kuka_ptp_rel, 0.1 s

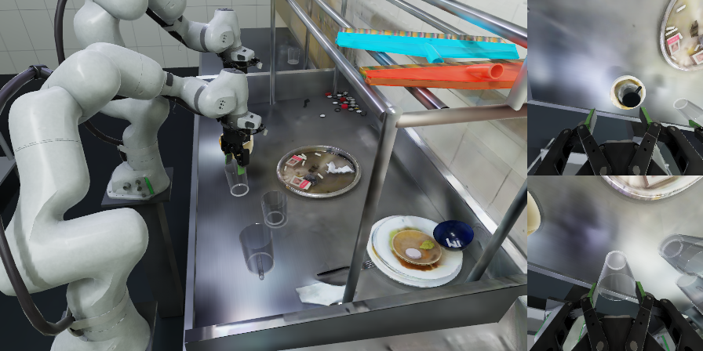R joints 107 44 -56 -102 40 117 8, 319 231 116, -3 -8 -100, 48 -88 6, 76. L joints 62 -15 -23 -145 -14 134 34, 357 581 216, 10 -1 -100, 26 -96 4, 87. Camera 284 -774 850, 11 79 -61, 99 -13 1

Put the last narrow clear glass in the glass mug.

R: PTP_REL {A1 1.52, A2 -2.24, A3 -1.66, A4 -2.38, A5 -1.51, A6 0.59, A7 0.38}
R: GRIP(36.0)
